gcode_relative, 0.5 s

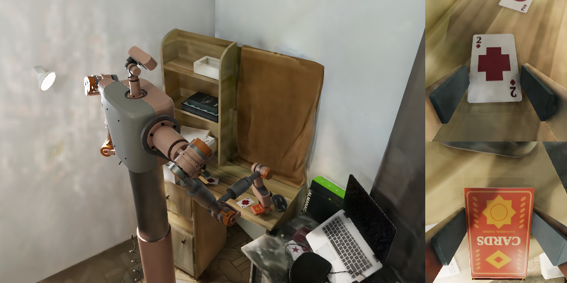R 521 -267 34, 23 -6 -97, -25 -97 0, 62. L 416 107 31, 47 -48 -74, -72 -69 -1, 54. Camera -549 -1267 1438, 49 67 -56, 81 -59 0

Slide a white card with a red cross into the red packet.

T1 G91 G1 X-55.9 Y62.2 Z26.4 A0.1 B-0.4 C-24.3 S56.1
T2 G91 G1 X-60.0 Y-72.0 Z54.5 A0.2 B0.1 C-11.2 S49.7
